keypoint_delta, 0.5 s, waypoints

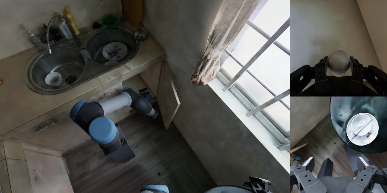R 338 600 -86, 0 100 1, -18 1 -98, 85. L -34 1558 815, -24 79 57, 92 0 40, 44. Camera 1678, 0 89 45, 100 0 0

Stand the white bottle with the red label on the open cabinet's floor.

R500500500 L501500500531499514469500487
